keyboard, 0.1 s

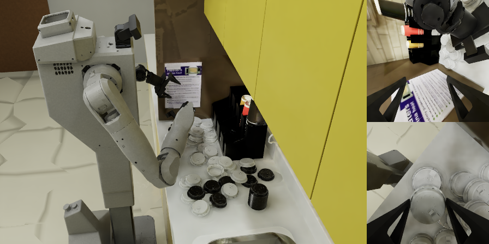R -35 1242 1693, -28 93 25, 67 0 74, 77. L -49 1005 1772, 83 55 12, -54 84 -8, 89. Camera 1305, 0 56 83, 100 0 0

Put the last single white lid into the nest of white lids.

R> a2 x4
